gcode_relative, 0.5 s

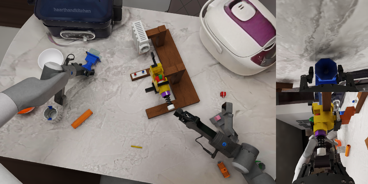R 367 -89 184, 45 89 3, -2 4 -100, 33. L 539 325 36, 50 -15 -85, 29 96 0, 57. Camera 178 29 949, 30 5 -95, 16 -99 0

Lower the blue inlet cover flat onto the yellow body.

T1 G91 G1 X0.0 Y0.0 Z0.0 A0.0 B0.0 C0.0 S34.6
T2 G91 G1 X1.5 Y-0.7 Z-6.5 A0.1 B0.0 C0.1 S15.3
